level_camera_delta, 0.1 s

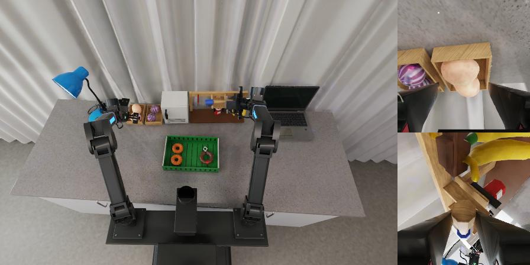R 175 908 728, -58 56 59, 2 73 -68, 28. L -397 1009 694, 9 82 57, -99 0 16, 70. Camera 1094, 0 86 50, 100 0 0

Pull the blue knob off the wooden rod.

R498476471501499501472 L521490491494493486476
